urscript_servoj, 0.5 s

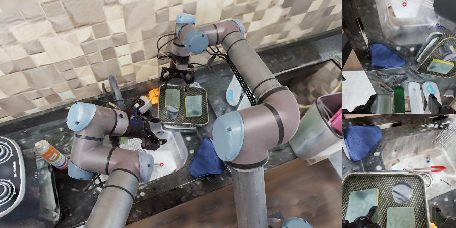R joints 87 -48 52 -73 -77 14, 687 -151 185, -33 25 -91, 35 93 12, 85. L joints 58 -88 111 -139 -128 55, 459 -11 297, -4 -70 -71, 100 -7 2, 80. Camera 116 80 1025, 47 -17 -86, -34 -94 0
servoj([1.5119, -0.8344, 0.9056, -1.2699, -1.3362, 0.2413]) # right
rq_move(8) # right
servoj([1.0194, -1.5330, 1.9380, -2.4180, -2.2294, 0.9612]) # left
rq_move(22) # left

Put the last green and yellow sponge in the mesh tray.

halt
